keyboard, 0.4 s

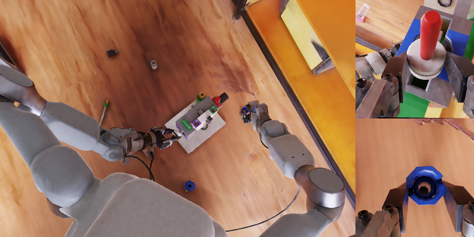R 315 1371 334, -15 86 49, 96 0 28, 34. L -5 1179 191, 72 66 24, -58 37 72, 36. Camera 1427, 0 98 21, 100 0 0

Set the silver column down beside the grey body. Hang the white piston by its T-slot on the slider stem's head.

R> x34 L> d3 f2 w1 e1 x36
